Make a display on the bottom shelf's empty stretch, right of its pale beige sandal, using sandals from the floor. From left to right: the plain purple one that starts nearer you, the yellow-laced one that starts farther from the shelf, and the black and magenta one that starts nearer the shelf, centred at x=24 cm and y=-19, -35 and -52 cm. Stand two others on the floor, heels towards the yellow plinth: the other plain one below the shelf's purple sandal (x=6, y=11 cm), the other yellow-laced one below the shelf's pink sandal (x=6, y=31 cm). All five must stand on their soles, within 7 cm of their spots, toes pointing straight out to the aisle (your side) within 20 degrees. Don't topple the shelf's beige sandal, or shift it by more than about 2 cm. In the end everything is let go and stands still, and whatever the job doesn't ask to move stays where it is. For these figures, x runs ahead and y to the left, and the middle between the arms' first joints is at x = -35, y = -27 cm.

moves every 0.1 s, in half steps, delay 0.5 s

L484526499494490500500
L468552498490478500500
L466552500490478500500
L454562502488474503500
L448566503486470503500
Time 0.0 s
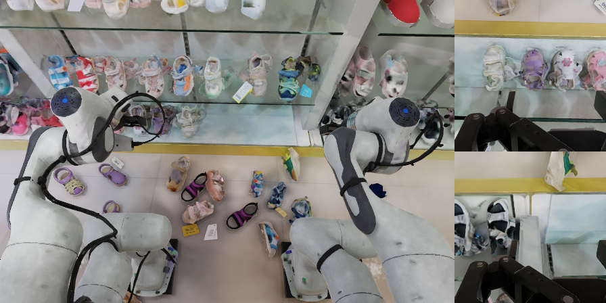C558 R598676379500587549400499503088e578632230 L417672386503586550400502501088e424632234

L448564505486470505500
L446570505484468505500
L442574505484466503500
L448568505486468503500
L444572503486466503500
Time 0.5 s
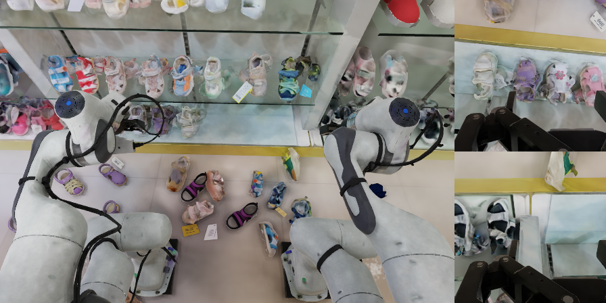C558 R598676379500587549400499503088e578632230 L413680385500589545400504491088e427629236

L444576503486466501500
L448568503486468501500
L446572503486468501500
L444576503486466501500
L448570503488470501500
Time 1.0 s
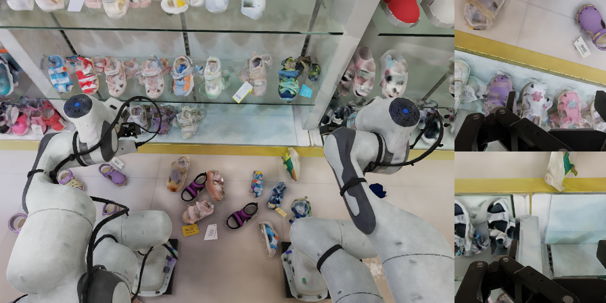C558 R598676379500587549400499503088e578632230 L404693384494593536404504472088e433622244

L446574503488468501500
L444578501488466499500
L448570501488468499500
L446574501488468499500
L442574503488468499500
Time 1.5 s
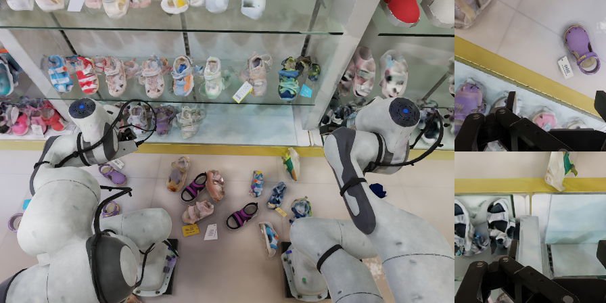C558 R598676379500587549400499503088e578632230 L396706384490596526412504453088e436615256

L446566507490470498500
L442570509490468496500
L444568509490468496500
L446566509490470496500
L458548510494478498500
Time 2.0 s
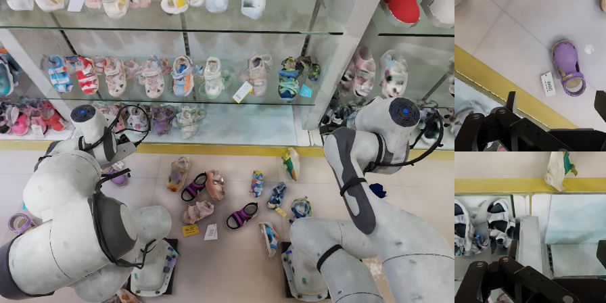C558 R598676379500587549400499503088e578632230 L388720382489598517423503436088e435608270

L464540510494482500500
L468532510496484500500
L470528507498484500500
L470524507498486500500
L472522507498488500500
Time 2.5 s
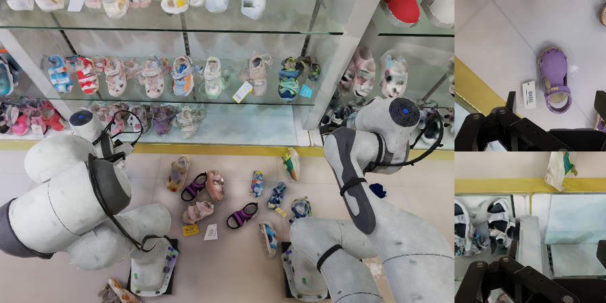C558 R598676379500587549400499503088e578632230 L380733381490599510437502423088e430604286

L476520507498490500500
L476518507498490500500
L478518507498490500500
L478516507500490500500
L480512507500492500500
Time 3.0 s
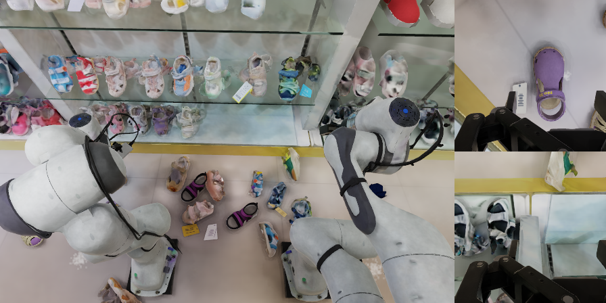C558 R598676379500587549400499503088e578632230 L376739381491599507444501417088e426604295

L484508507
L486504507
L488500507
L490498506
L490498506
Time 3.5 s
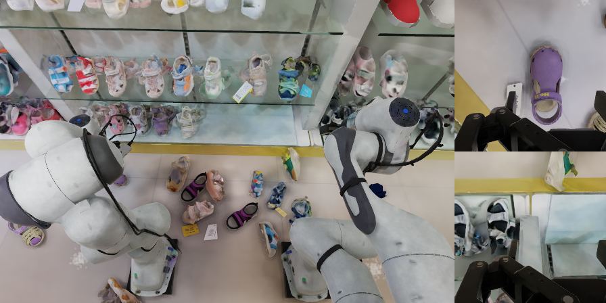C558 R598676379500587549400499503088e578632230 L374743381492600505448500414088e424604299

L492500506
L494502504
L496502502
hold
hold
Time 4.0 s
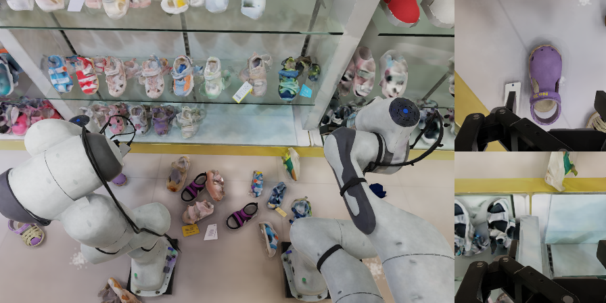C558 R598676379500587549400499503088e578632230 L373743381492600505450500414088e423604301

hold
hold
hold
L492518500
L482538501
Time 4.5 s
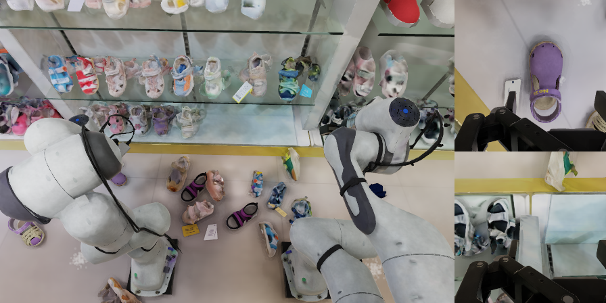C558 R598676379500587549400499503088e578632230 L372743382492600505450500413088e422604302

L480564501
L484584501
L490598500
L492598502496506500500
L494586502496506500500
L492564504
L492550504
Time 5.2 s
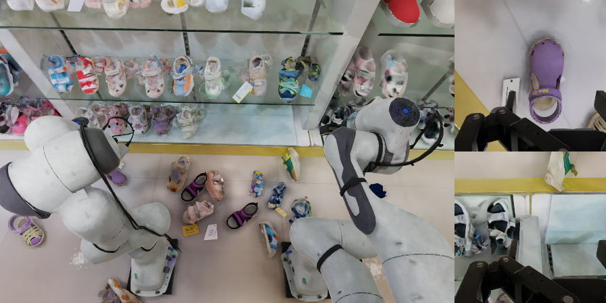C558 R598676379500587549400499503088e578632230 L370746382491599506451501413088e421604305

L492538504
L494532502
L496528500
L498524500
L498522500
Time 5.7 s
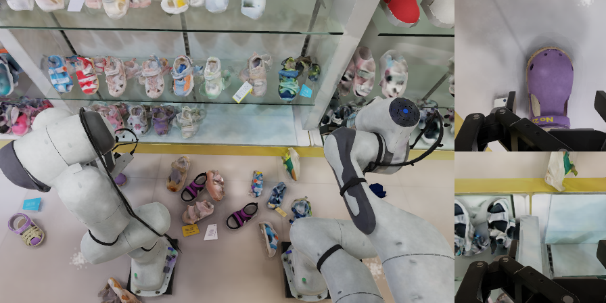C558 R598676379500587549400499503088e578632230 L369763382492600505451500413088e413609321

L498520500
L498520500
L498518500
L498512500
L500506500
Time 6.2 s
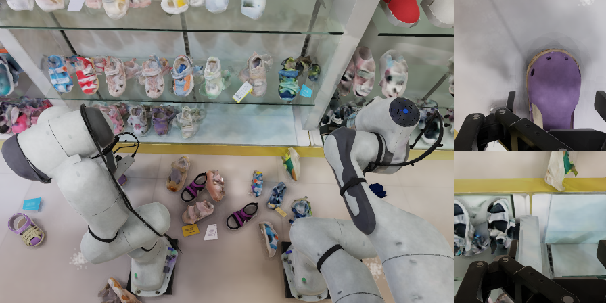C558 R598676379500587549400499503088e578632230 L368769383492600504451500413088e409612327

hold
hold
hold
L500498498500502502460
L500498498500502500460
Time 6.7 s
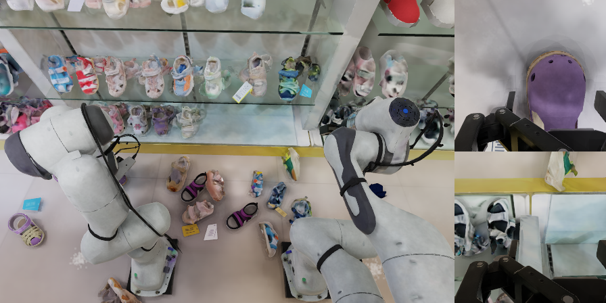C558 R598676379500587549400499503088e578632230 L368772383492600504450500413088e408614330

L502500498500500500460
L504500500500500500460
L506500498500500500460
L506502498500500500460
L506502498500500500460
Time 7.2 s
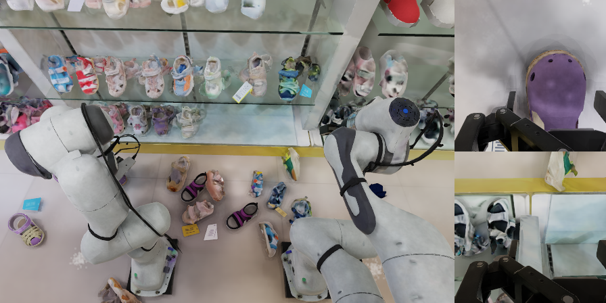C558 R598676379500587549400499503088e578632230 L368773383491600504450500414079e408614330

L506502498500500500460
L506502498
L506502498
L506502498
L506502498
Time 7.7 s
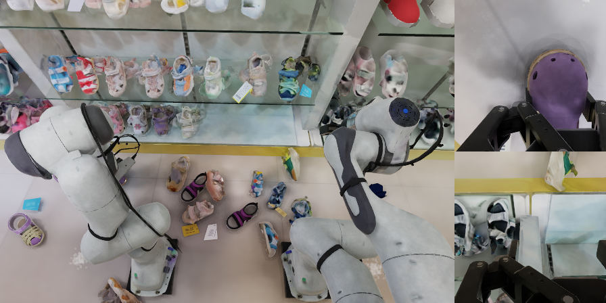C558 R598676379500587549400499503088e578632230 L368772383491600505450500414054e408614330

L506474498
L508446498
L510412496
L512382493
L513358489
L517346483
L519382479
L521424477
L519464477
L517488481
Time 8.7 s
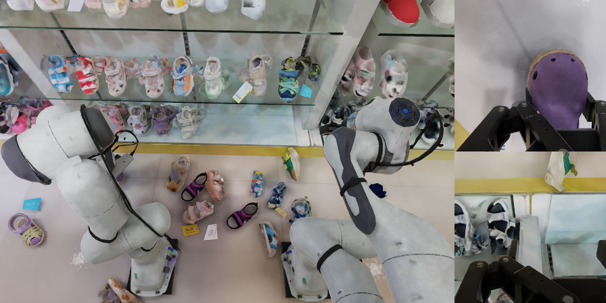C558 R598676379500587549400499503088e578632230 L367764384491599504450499414054e411611324

L511496487
L506494496
L500492500
L498492502
L496494502
